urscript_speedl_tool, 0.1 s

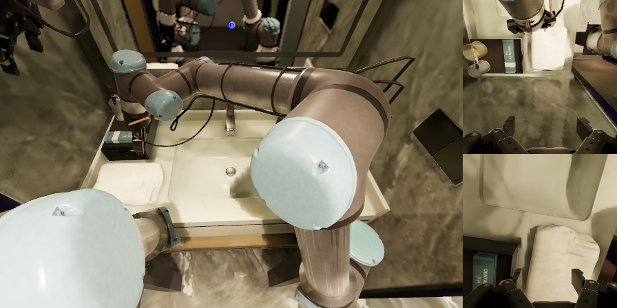R -310 555 451, -23 97 -5, 22 0 -98, 72. L -433 231 412, -37 93 -2, 5 0 -100, 88. Camera 751, 2 80 60, 100 -2 0

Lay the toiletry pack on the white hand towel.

speedl(in_tool([0.000, 0.000, 0.000, 0.00, 0.00, 0.00]), a=5) # right
rq_move(46) # right
speedl(in_tool([0.000, 0.000, 0.000, 0.00, 0.00, 0.00]), a=5) # left
rq_move(0) # left
